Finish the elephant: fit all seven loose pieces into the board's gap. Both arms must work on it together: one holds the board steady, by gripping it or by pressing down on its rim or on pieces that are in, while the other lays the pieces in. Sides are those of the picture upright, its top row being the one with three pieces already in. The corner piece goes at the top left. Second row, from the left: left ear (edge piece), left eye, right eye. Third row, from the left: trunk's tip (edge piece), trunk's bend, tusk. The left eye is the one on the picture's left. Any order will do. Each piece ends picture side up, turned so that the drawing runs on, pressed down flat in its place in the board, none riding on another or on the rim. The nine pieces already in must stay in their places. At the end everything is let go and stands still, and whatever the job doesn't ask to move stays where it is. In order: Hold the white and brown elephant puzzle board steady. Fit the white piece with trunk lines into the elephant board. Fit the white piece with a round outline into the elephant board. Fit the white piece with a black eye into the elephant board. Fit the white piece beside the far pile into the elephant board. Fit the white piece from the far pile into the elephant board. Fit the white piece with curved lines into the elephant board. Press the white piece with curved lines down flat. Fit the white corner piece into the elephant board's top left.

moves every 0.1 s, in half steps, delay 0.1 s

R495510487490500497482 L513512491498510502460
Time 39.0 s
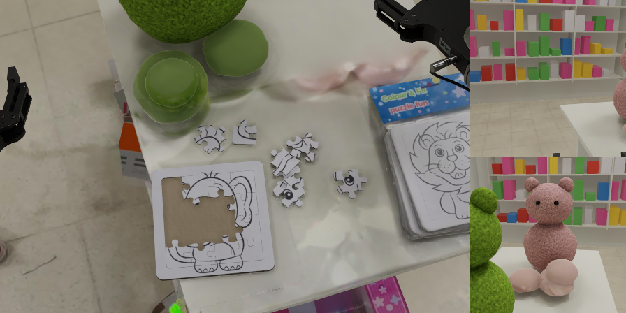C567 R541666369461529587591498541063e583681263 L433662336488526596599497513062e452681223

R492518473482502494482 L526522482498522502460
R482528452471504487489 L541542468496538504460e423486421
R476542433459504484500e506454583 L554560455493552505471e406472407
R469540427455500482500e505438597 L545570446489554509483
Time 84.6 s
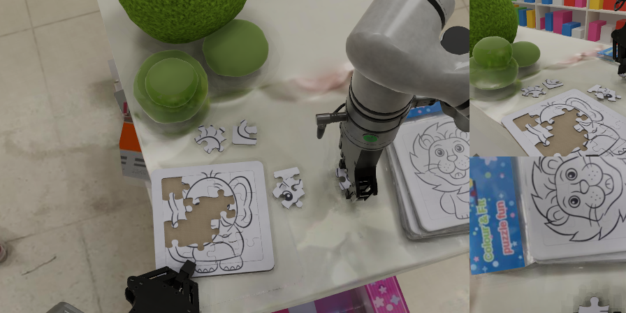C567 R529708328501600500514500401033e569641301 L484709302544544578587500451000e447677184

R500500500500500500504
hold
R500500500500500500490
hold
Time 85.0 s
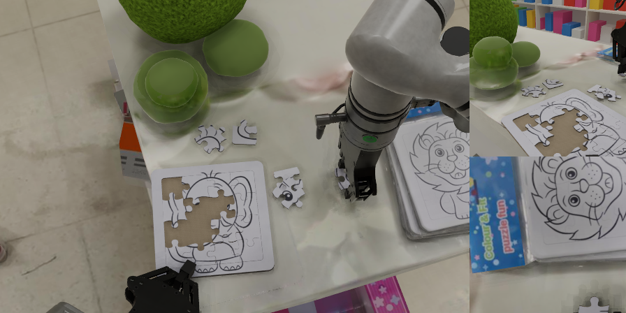C567 R529708328501600500514500401033e569641301 L484709302544544578587500451000e447677184

R500500500500500500504
R480490496
R459480490500502502490
R419482484504502504490
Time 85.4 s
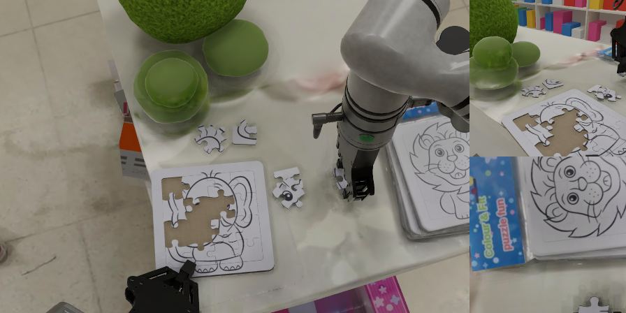C567 R527707327501600500513500401033e567640300 L484709302544544578587500451000e447677184

R394492478504502504504
R380498475503500506500
R382498475504502504490
R384500475504502504490
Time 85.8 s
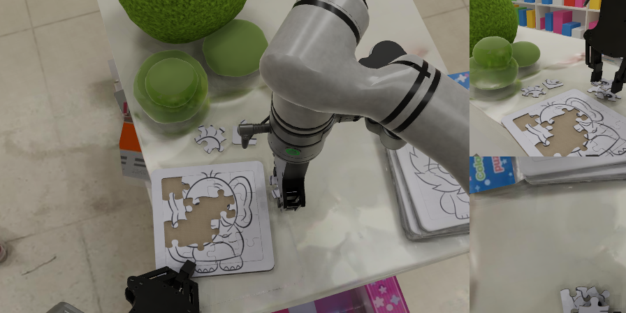C567 R506705324497600502510503401033e552635297 L484709302544544578587500451000e447677184

R382500473506502505504
R412508478
R441514484504498502490
R473514491
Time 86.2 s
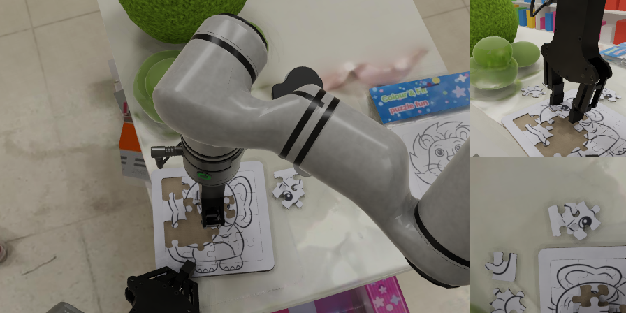C567 R487707320495600505508505400033e536628289 L484709302544544578587500451000e447677184

R488510495500500502504
R496504498
R498502500500500500490
hold
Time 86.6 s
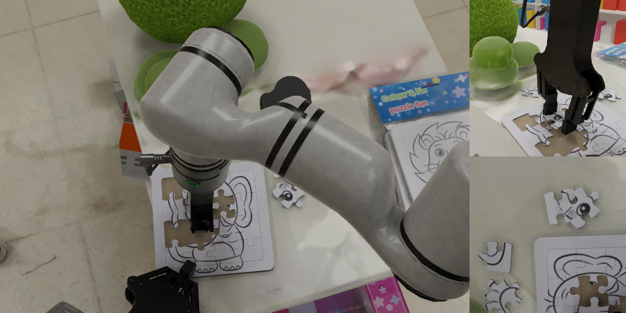C567 R485708319494600505508506400033e533628286 L484709302544544578587500451000e447677184

R496500498500498500504
R498498498
R496498498500500502490
hold
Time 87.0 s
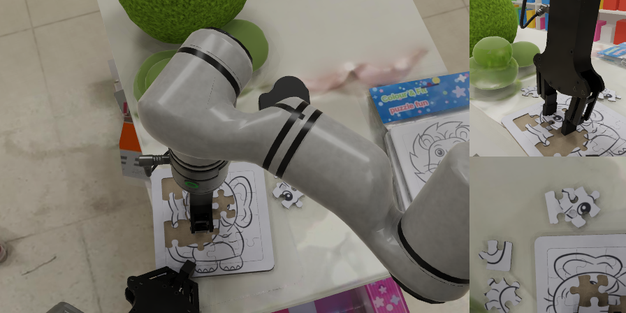C567 R484708319494600506508506401033e533628286 L484709302544544578587500451000e447677184

R504502502500500500504
hold
R502500500500500500490
hold
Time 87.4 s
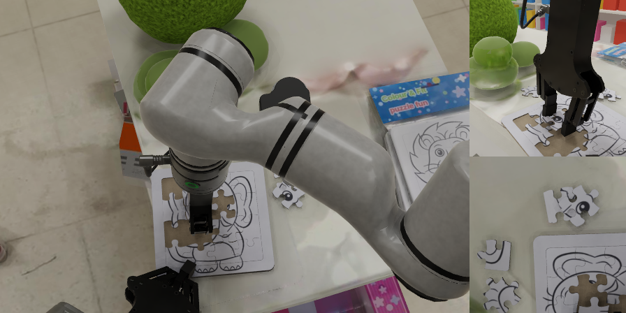C567 R484708319494600505508506401033e533628287 L484709302544544578587500451000e447677184

R500500502500500500504e494496495
Re494496495
R496498500500500500490
hold
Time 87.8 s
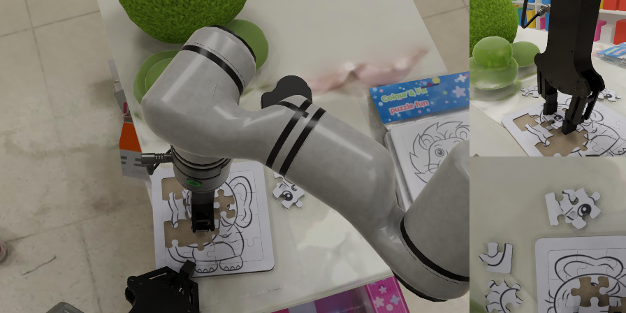C567 R485708319494600505508506400033e533628286 L484709302544544578587500451000e447677184

R498500498500500500504
hold
R502502500500500500490
hold
